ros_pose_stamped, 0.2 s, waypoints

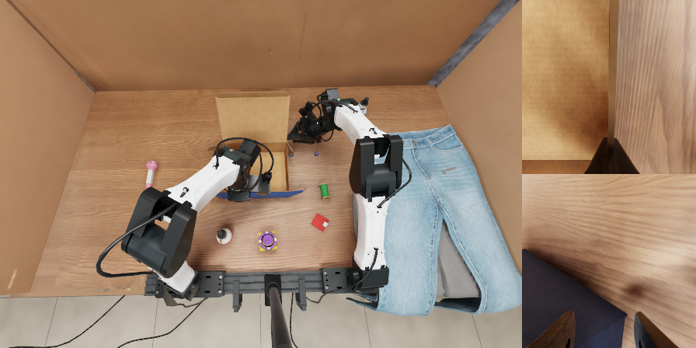R 484 -92 52, 4 71 -70, 2 -71 -71, 33. L 277 95 61, -1 0 -100, -100 1 1, 2. Camera 43 25 826, 36 0 -93, -3 -100 -1
right_pose: {position: {x: 0.4841, y: -0.0921, z: 0.0516}, orientation: {x: -0.923, y: -0.002, z: -0.023, w: 0.384}}
right_gripper: {position: 0.0331}
left_pose: {position: {x: 0.2765, y: 0.0951, z: 0.0608}, orientation: {x: 0.703, y: -0.711, z: -0.005, w: 0.005}}
left_gripper: {position: 0.0025}

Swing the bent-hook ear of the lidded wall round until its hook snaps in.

right_pose: {position: {x: 0.4694, y: -0.0856, z: 0.0469}, orientation: {x: -0.922, y: 0.006, z: -0.003, w: 0.388}}
right_gripper: {position: 0.0337}
left_pose: {position: {x: 0.2766, y: 0.0952, z: 0.0608}, orientation: {x: 0.704, y: -0.710, z: -0.005, w: 0.005}}
left_gripper: {position: 0.0000}
